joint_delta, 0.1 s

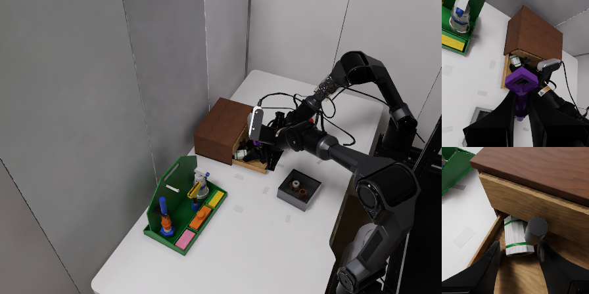R joints 28 128 -64 2 -17 -3, 454 -62 28, 65 36 -67, 48 -88 0, 46. L joints -34 88 -63 -2 25 -53, 348 66 242, 55 -40 -73, 17 -80 57, 13. Camera 95 842 1046, 32 -63 -71, -89 -45 0

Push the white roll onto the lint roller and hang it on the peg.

R501504488505502498501 L500500500500500500487
